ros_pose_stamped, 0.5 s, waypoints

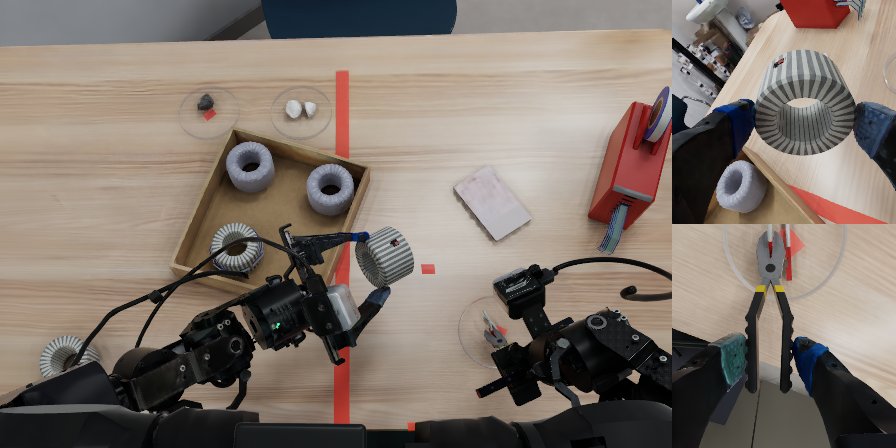R 156 -206 75, 13 8 -99, 43 -90 -2, 29. L 255 -28 144, 53 -82 -22, -77 -36 -54, 62. Camera -1 -11 865, 39 3 -92, 2 -100 -3
right_pose: {position: {x: 0.1564, y: -0.2060, z: 0.0753}, orientation: {x: -0.973, y: -0.220, z: -0.072, w: 0.024}}
right_gripper: {position: 0.0287}
left_pose: {position: {x: 0.2555, y: -0.0283, z: 0.1441}, orientation: {x: 0.550, y: -0.552, z: 0.613, w: 0.129}}
left_gripper: {position: 0.0620}

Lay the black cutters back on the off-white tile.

right_pose: {position: {x: 0.1525, y: -0.2101, z: 0.0793}, orientation: {x: -0.973, y: -0.217, z: -0.069, w: 0.019}}
right_gripper: {position: 0.0453}
left_pose: {position: {x: 0.2497, y: -0.0404, z: 0.1381}, orientation: {x: 0.496, y: -0.549, z: 0.667, w: 0.092}}
left_gripper: {position: 0.0464}
